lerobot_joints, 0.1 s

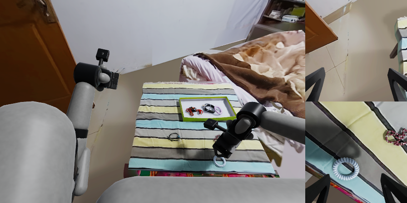R joints -22 63 -49 -119 43 69 -2, 362 -237 63, 3 2 -100, 69 -72 0, 70. L joints -3 19 4 -127 9 75 0, 596 274 244, 75 12 -65, -2 -98 -21, 89. Torso joints 445. Base. Camera 66 59 659, 69 0 -72, 1 -100 1
{"right_j1.pos": -21.6, "right_j2.pos": 63.0, "right_j3.pos": -48.6, "right_j4.pos": -119.3, "right_j5.pos": 43.2, "right_j6.pos": 68.7, "right_j7.pos": -2.4, "right_grip.pos": 77, "left_j1.pos": -2.6, "left_j2.pos": 19.1, "left_j3.pos": 3.9, "left_j4.pos": -127.1, "left_j5.pos": 8.9, "left_j6.pos": 75.4, "left_j7.pos": 0.5, "left_grip.pos": 99, "t1.pos": 445.1, "forward.pos": 0.0, "left.pos": 0.0, "turn_left.pos": 0.0}

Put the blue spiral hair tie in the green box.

{"right_j1.pos": -20.8, "right_j2.pos": 64.0, "right_j3.pos": -49.1, "right_j4.pos": -120.3, "right_j5.pos": 43.7, "right_j6.pos": 68.3, "right_j7.pos": -1.3, "right_grip.pos": 78, "left_j1.pos": -2.6, "left_j2.pos": 19.1, "left_j3.pos": 3.9, "left_j4.pos": -127.1, "left_j5.pos": 8.9, "left_j6.pos": 75.4, "left_j7.pos": 0.5, "left_grip.pos": 99, "t1.pos": 445.1, "forward.pos": 0.0, "left.pos": 0.0, "turn_left.pos": 0.0}
